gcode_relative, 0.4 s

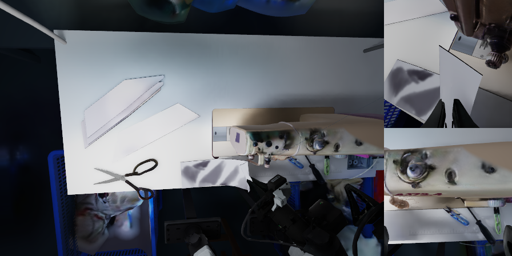R 270 -206 328, 49 -2 -87, -3 -100 1, 98. L 233 -5 159, 52 45 -73, 41 -88 -25, 9. Camera 460 229 695, -11 -11 -99, -2 -99 11

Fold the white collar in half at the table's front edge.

T2 G91 G1 X-0.5 Y-13.1 Z-11.4 A-1.0 B0.2 C-0.1 S0.0
